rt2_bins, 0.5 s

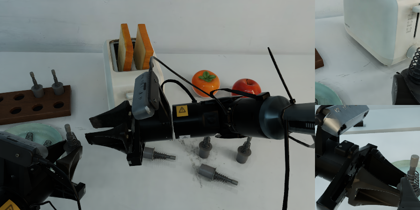R 316 122 174, 2 98 -17, 100 -2 -1, 29. L 309 174 126, 90 -36 -25, -37 -93 -1, 26. Camera 19 29 507, 73 -2 -68, -1 -100 2

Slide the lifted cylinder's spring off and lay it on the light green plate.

0 129 128 128 128 128 128 179 128 127 127 129 128 128 255
